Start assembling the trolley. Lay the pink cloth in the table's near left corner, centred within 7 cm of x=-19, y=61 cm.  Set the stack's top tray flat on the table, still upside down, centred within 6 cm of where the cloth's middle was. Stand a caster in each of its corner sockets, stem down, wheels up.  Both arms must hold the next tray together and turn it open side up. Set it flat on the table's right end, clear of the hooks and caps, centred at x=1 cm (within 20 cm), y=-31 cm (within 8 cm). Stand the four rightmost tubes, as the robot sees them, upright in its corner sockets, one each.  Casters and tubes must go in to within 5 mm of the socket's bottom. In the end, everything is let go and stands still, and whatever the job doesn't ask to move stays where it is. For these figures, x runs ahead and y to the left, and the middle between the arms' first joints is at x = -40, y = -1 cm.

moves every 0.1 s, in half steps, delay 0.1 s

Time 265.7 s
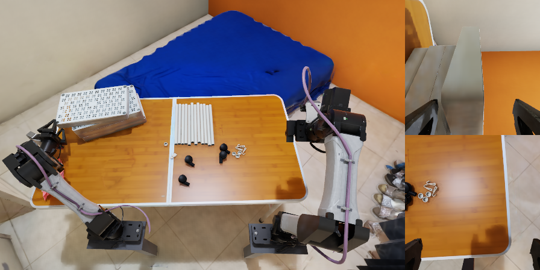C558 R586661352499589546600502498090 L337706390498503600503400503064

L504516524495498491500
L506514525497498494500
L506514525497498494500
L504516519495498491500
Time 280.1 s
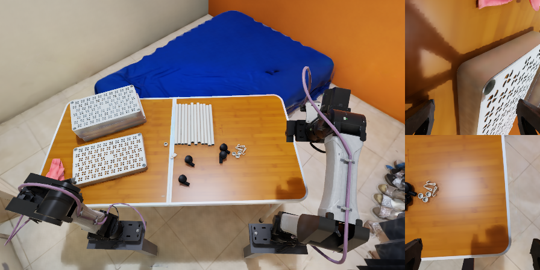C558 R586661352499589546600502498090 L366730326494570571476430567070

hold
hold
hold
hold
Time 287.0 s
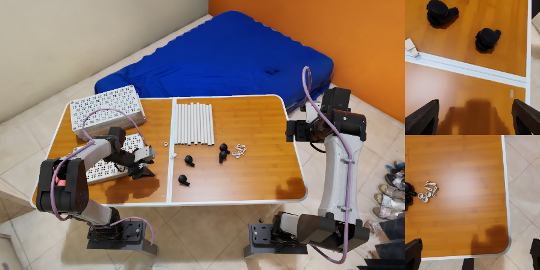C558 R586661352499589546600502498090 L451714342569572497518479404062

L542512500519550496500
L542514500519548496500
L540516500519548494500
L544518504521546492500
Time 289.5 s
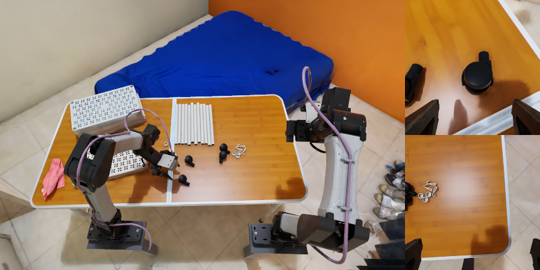C558 R586661352499589546600502498090 L472724342565571474462501408062

hold
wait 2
L508508497502498498500
L517516496
L519520496
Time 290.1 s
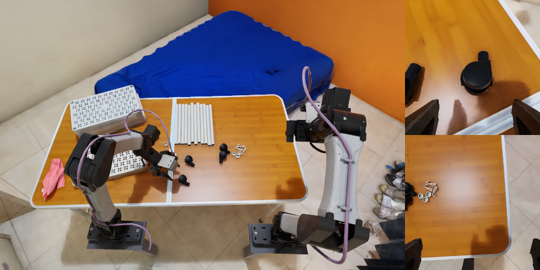C558 R586661352499589546600502498090 L472725342566571474462501407062

L522516500
L522514504
L522516504
L524518502
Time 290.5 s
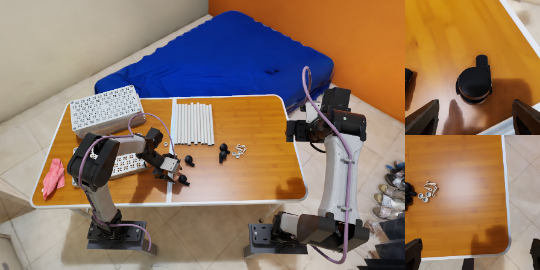C558 R586661352499589546600502498090 L475728340566571474463500407062

L524518500504498498500
L522516500
L517512506506498499500
L516510506
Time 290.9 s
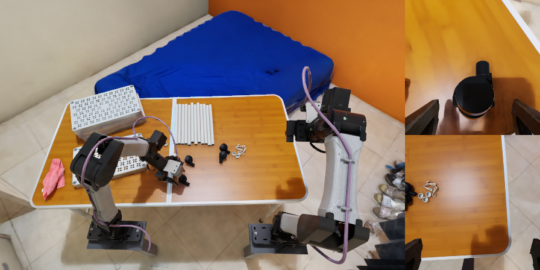C558 R586661352499589546600502498090 L478731339566571474463500407062

L514512501504500498500
L513512495502502500500
L513514495
L510510497
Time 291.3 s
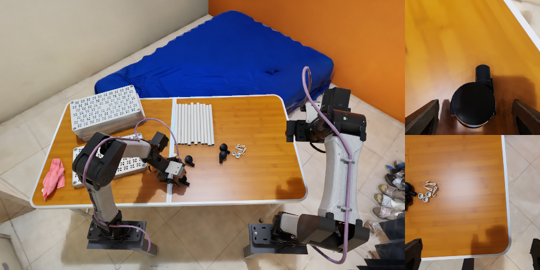C558 R586661352499589546600502498090 L479732338566571474463500407062

L506506501
L504502504
L504500504
L504500504
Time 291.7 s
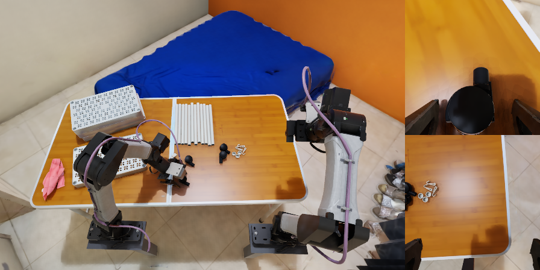C558 R586661352499589546600502498090 L480733337566571473463500407062

L504500504
L504500502
L502500502
hold
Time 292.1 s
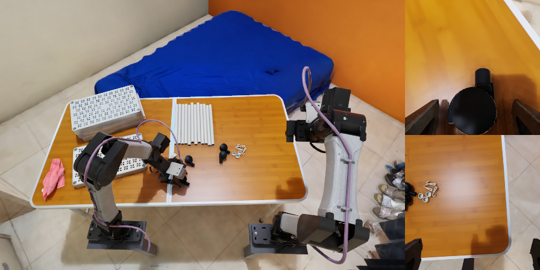C558 R586661352499589546600502498090 L481733337566571474462501407062

hold
hold
L498502502500500502460
L498502500500500502460
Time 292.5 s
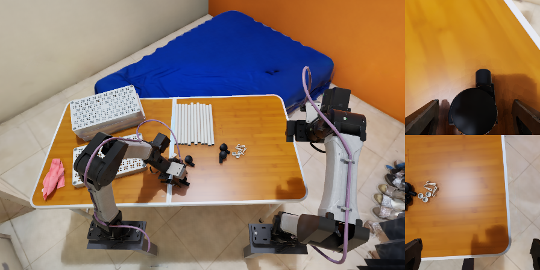C558 R586661352499589546600502498090 L481733337566571474462501407053

L498502500500500502460
L500502502500500502464
L498502502500500502464
L500502502500500500464
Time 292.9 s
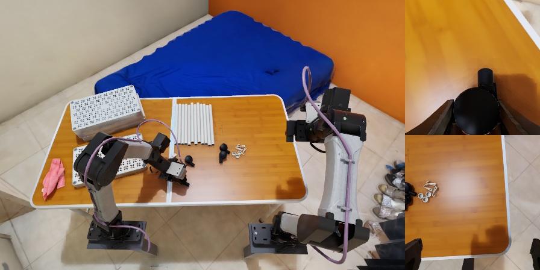C558 R586661352499589546600502498090 L481733337566570474462501407036

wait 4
L485458492497500506490
L469418485495498512490
L443414488502492516490
L422426496512488517490
L404458498516484520490
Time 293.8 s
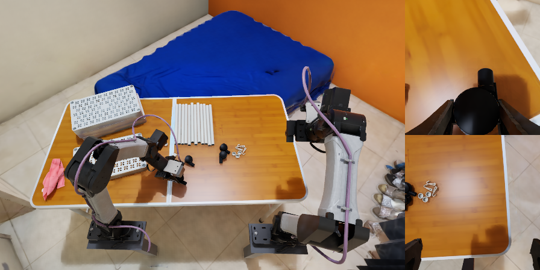C558 R586661352499589546600502498090 L477725337563574476465500406036

L425486486508490519490
L426494480506488519490
L421492484508486519490
L405488484510482519490
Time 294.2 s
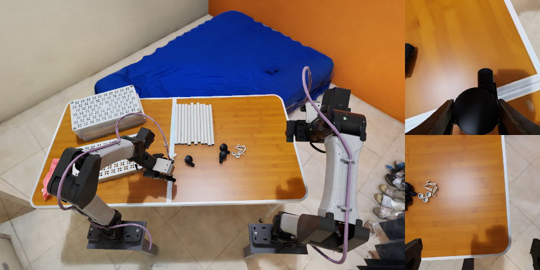C558 R586661352499589546600502498090 L465722338558580485473502404036

L429488489509486515490
L429490487506486517490
L423492484504484519490
L411490483506480521490
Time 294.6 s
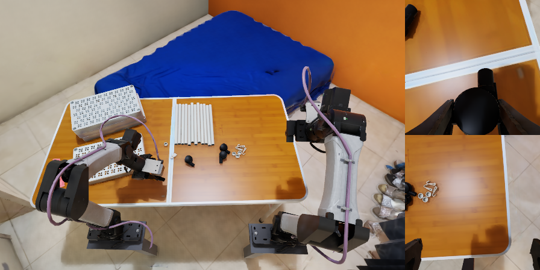C558 R586661352499589546600502498090 L455720338553585494481505402036

L405488482506476523490
L406490480504478522490
L412494479502478522490
L412494479500478522490
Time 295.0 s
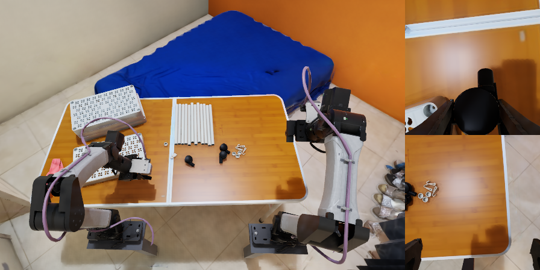C558 R586661352499589546600502498090 L438719338543590505498507400036

L412494477500478524490
L416492479500478522490
L414492479498480524490
L411490481498480524490
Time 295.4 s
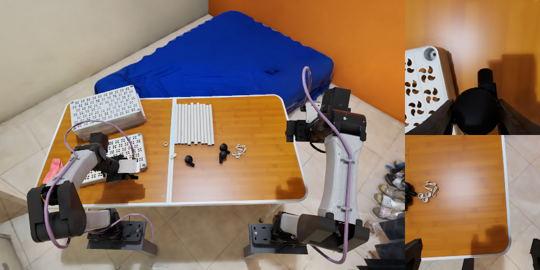C558 R586661352499589546600502498090 L426718337534594511510508401036

L411488485498480524490
L408482491497480526490
L406480492497482526490
L404480492495480526490
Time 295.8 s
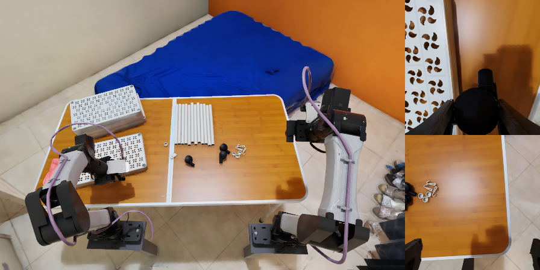C558 R586661352499589546600502498090 L410718335520597512525507403036

L431486491494488519490
L431488489492490517490
L425486488490488519490
L407484486490484521490
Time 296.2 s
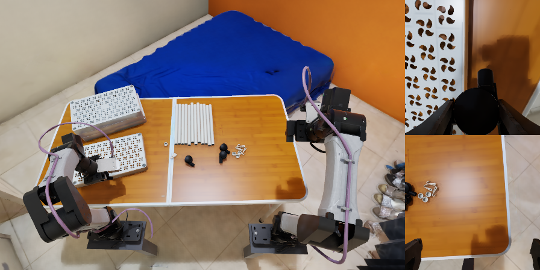C558 R586661352499589546600502498090 L398716335510599511533507406036

L429486491492490517490
L431486489490492517490
L425486486488492517490
L409482487486490521490
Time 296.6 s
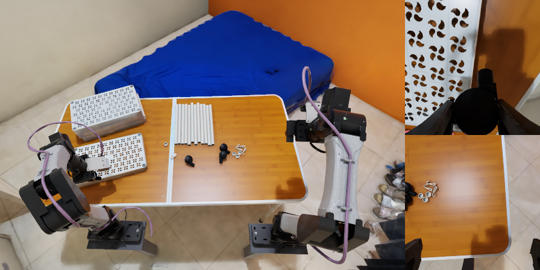C558 R586661352499589546600502498090 L386715334501600507540505409036

L429484487490492517490
L431484489490496517490
L429484491490496515490
L420484494490494517490
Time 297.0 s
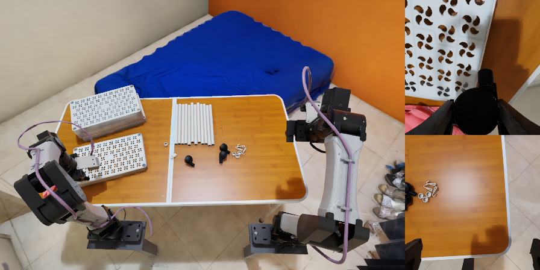C558 R586661352499589546600502498090 L374714333494600501545504411036

L426484494490494515490
L450486493493498513490
L462496494493498509490
L471506493495498508490
